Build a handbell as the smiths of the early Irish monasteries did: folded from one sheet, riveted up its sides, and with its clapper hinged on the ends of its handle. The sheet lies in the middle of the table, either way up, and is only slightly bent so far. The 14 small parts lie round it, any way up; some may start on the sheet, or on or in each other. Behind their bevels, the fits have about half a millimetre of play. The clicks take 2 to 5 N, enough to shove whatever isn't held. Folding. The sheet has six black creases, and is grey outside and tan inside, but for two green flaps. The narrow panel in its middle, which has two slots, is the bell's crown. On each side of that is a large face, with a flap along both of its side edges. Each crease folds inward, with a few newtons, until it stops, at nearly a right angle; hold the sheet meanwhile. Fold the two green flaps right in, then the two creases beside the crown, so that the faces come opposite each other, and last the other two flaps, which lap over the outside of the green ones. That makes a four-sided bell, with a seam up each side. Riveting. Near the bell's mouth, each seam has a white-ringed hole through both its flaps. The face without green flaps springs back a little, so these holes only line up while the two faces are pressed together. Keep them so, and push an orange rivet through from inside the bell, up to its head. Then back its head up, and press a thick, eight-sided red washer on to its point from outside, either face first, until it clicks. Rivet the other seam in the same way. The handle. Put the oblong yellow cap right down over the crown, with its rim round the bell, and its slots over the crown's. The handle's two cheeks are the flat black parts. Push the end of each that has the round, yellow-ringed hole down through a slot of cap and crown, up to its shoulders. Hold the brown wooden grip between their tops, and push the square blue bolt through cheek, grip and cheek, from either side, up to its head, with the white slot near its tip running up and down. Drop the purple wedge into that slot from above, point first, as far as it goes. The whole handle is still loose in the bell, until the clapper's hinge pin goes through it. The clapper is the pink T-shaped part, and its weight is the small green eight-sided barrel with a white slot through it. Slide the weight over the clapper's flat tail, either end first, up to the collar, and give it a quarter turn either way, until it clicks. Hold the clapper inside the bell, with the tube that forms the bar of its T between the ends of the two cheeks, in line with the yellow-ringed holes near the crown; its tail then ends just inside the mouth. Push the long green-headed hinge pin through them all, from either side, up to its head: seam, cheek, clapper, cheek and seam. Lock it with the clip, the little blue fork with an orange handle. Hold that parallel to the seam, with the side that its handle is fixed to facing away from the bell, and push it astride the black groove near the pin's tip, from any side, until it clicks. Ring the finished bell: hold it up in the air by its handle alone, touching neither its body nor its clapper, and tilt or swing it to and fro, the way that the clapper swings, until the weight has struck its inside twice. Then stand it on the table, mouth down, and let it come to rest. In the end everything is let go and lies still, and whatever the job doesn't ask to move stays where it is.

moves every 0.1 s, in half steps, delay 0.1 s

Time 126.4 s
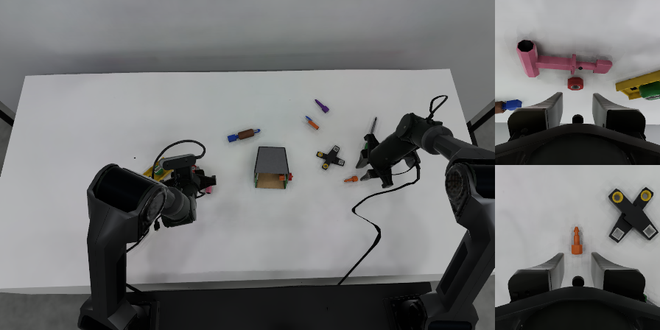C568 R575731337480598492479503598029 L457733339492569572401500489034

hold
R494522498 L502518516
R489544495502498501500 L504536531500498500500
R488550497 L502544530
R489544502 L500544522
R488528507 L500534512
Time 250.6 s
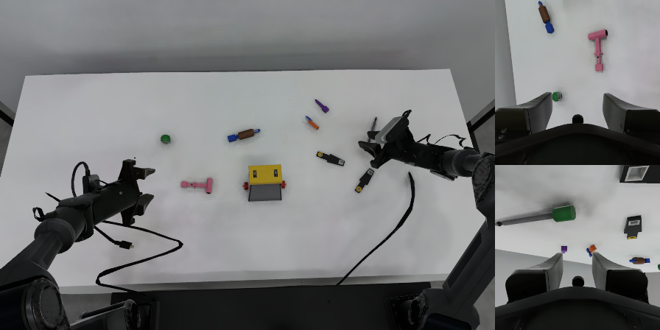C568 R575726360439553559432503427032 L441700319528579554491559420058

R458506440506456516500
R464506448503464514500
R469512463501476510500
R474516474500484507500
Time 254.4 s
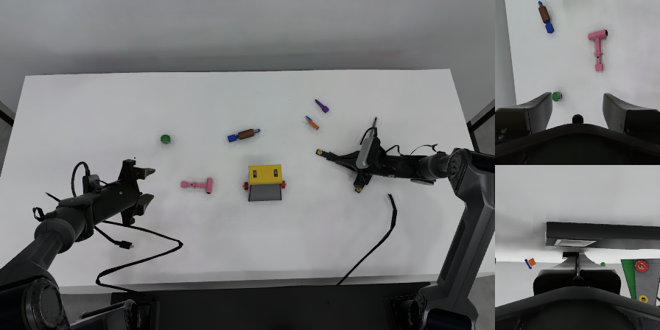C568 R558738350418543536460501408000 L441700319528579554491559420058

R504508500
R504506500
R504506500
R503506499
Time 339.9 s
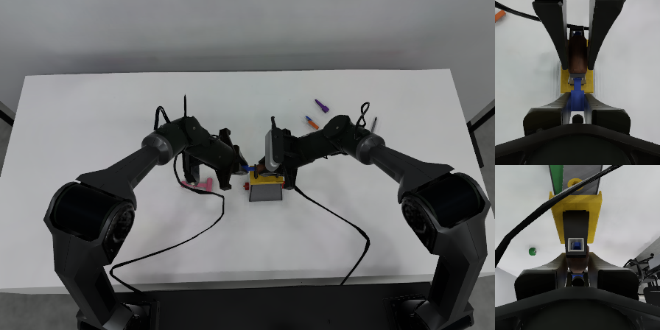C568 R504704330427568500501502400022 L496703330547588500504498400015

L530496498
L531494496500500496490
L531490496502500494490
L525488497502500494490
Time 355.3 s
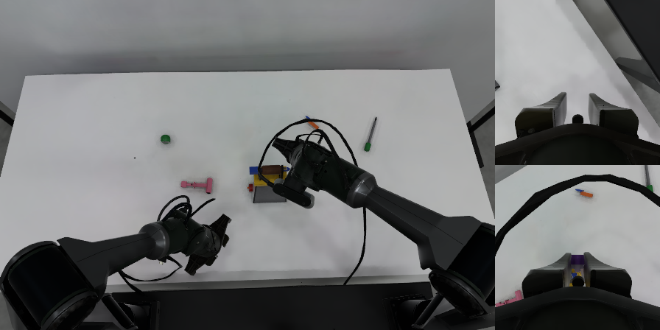C568 R527688332500587549592519467013 L481717283513599503445510417025

R476478501527462477490
R474478500527462477490
R471484498526462478490
R467490496526462478490
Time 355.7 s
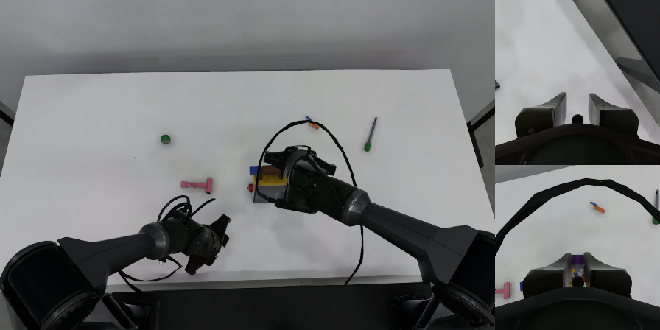C568 R523686330499580560599509490013 L481717283513599503445510417025

R475502498519474486490
R484508502513484494490
R491512506508494498490
R494514506506496499490
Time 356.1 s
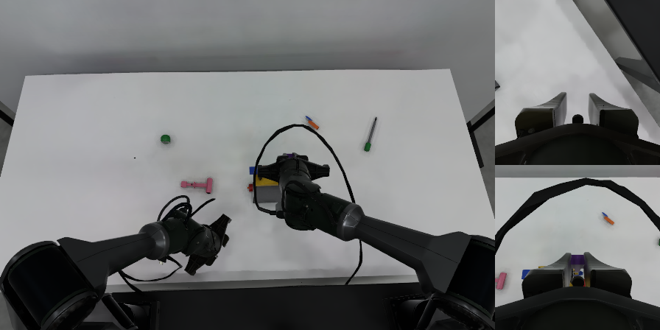C568 R521688329496576565600503503013 L481717283513599503445510417025

R496514507
R495516504
R495516504
R495514504503498499490
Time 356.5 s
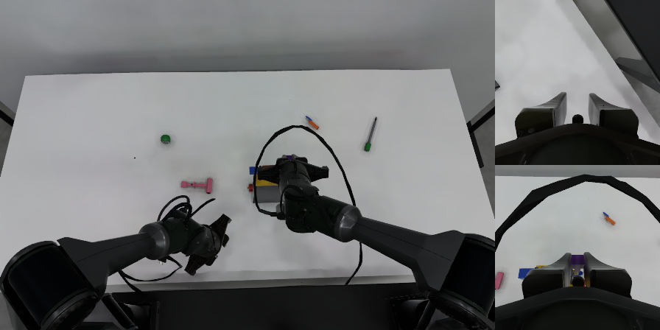C568 R521690329496575566600502504013 L481717283513599503445510417025

R494508506
R494502506
R497500505
R497498505
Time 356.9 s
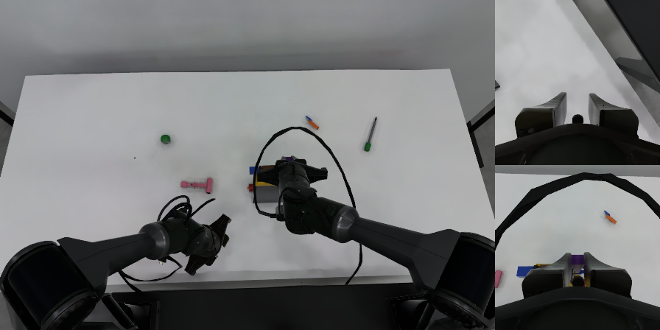C568 R520692329496575566600501505013 L481717283513599503445510417025

R497498505
R497498505
R497498505
R498498503
hold
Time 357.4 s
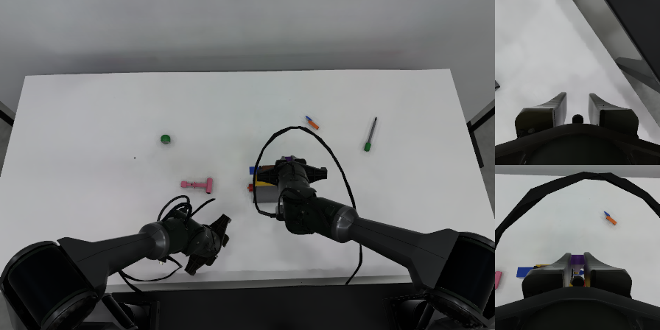C568 R520692330496575566600501505013 L481717283513599503445510417025

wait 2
R496498502
R495498504503500502490
R495498504
R496498502
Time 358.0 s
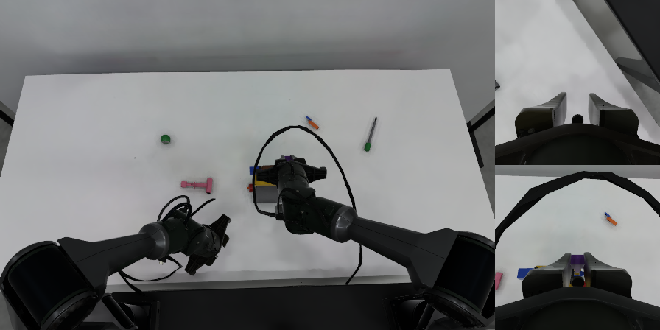C568 R520692330495574567600502505013 L481717283513599503445510417025

R498502499
R499508497
R499510497
R501512498
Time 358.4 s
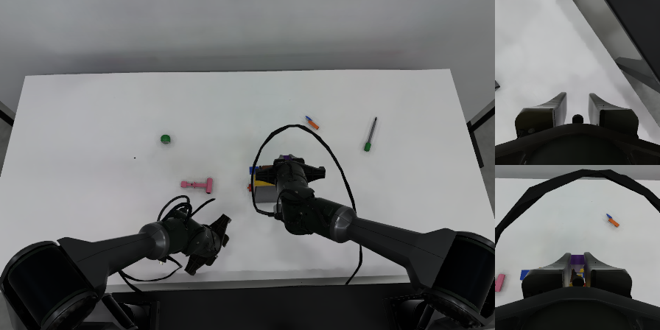C568 R519692330495574568600503505013 L481717283513599503445510417025

R503514499
R504514498
R504518498
R504522498
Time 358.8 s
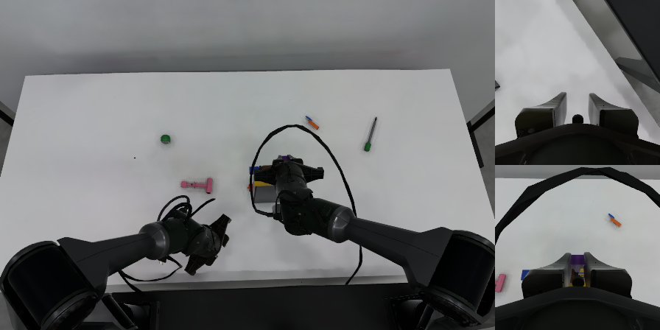C568 R518693331494573568600503505013 L481717283513599503445510417025

R505528496
R508532495
R507536493495500497490
R508542491493500496490
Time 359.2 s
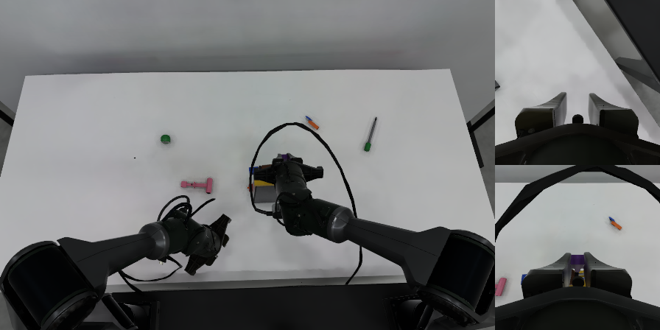C568 R518693332493571570600504505013 L481717283513599503445510417025

R509546489493500496490
R509550489492502495490
R510550488492502495490
R511548486490502494490
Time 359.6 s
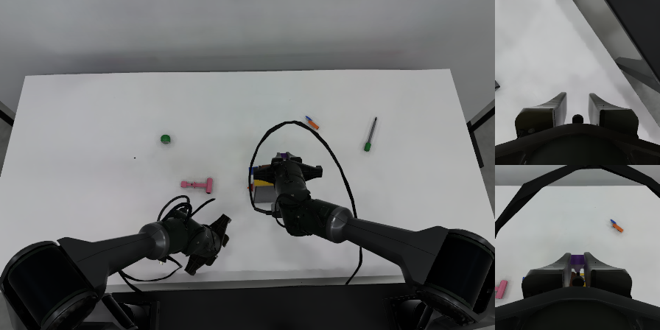C568 R518693332493570571600504506013 L481717283513599503445510417025

R511544486490502494490
R508518491
R507508493
R509508494
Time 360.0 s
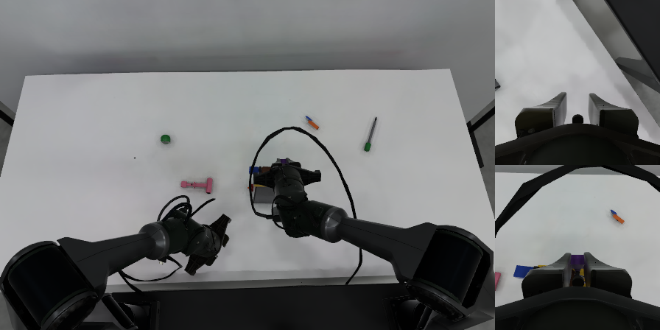C568 R518699331494573568600503506013 L481717283513599503445510417025

R506508494
R505506496
hold
hold
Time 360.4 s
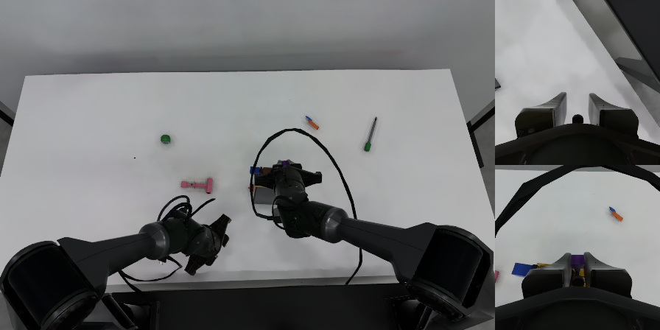C568 R519700330495574567600502505013 L481717283513599503445510417025

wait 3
R501488503
R504476505
R504462505
R500448507
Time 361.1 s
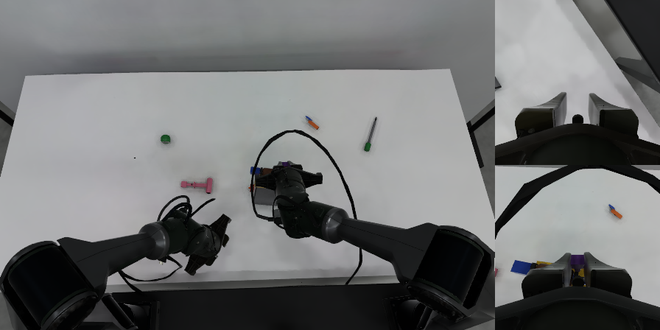C568 R519700330495575566600502506013 L481717283513599503445510417025

R501438510
R501434510
R503448509
R503466509
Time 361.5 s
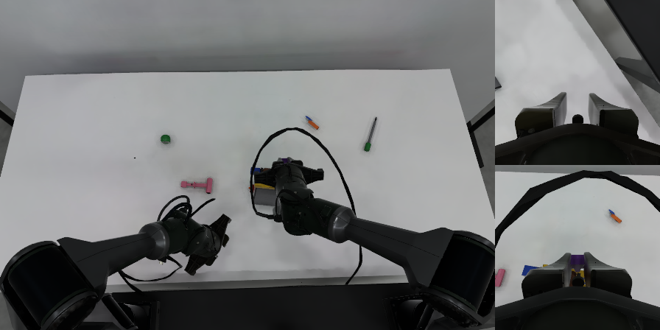C568 R518693329494575566600502506013 L481717283513599503445510417025

R503478509
R503482509
R503480509
R503480509
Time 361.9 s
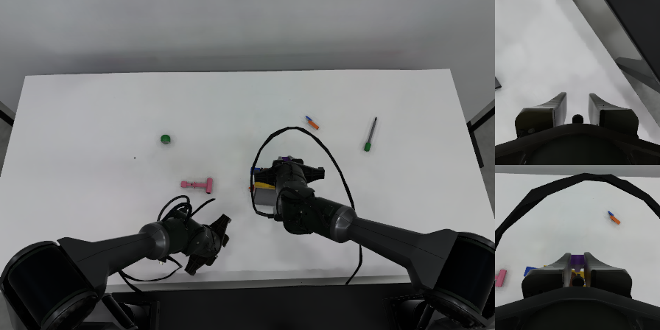C568 R518691329494575566600502506013 L481717283513599503445510417025

R503484509
R503490507
R504496505
R503498502
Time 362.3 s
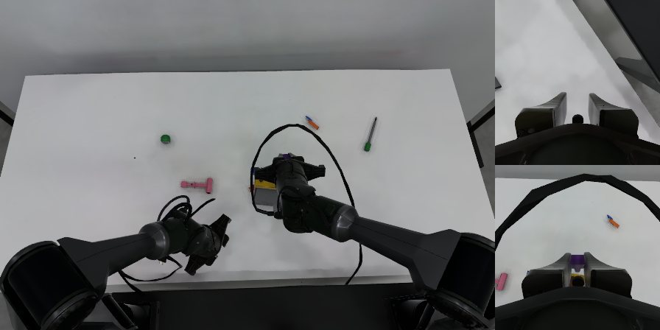C568 R519690330494574567600502506013 L481717283513599503445510417025

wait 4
R500504496500504500490
R499506490500508500490
R500508486499510502490
R498510484499512502490
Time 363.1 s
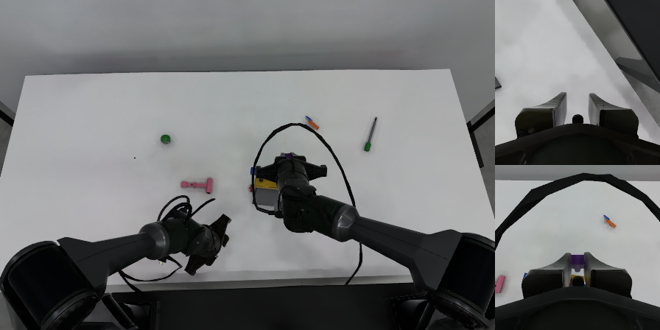C568 R520689330497574567600502502013 L481717283513599503445510417025

R498512484497512501490
R498514484498512499490
R499516483497512501490
R497518482497514501490
